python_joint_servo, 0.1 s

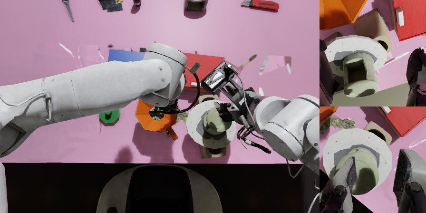R joints -41 -29 43 -130 -25 14 74, 374 -157 233, 38 33 -86, 70 -72 3, 42. L joints 5 -74 -4 -91 -154 36 73, 396 -36 197, 10 -17 -98, 93 -35 15, 77. Camera 229 3 925, 17 0 -98, 2 -100 0
right.servo_j([-0.710, -0.502, 0.742, -2.265, -0.430, 0.237, 1.292])
right.gripper.move(0.042)
left.servo_j([0.086, -1.297, -0.065, -1.589, -2.696, 0.622, 1.280])
left.gripper.move(0.077)

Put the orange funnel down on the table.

right.servo_j([-0.657, -0.563, 0.613, -2.338, -0.514, 0.407, 1.294])
right.gripper.move(0.043)
left.servo_j([0.036, -1.236, 0.028, -1.621, -2.653, 0.663, 1.219])
left.gripper.move(0.069)
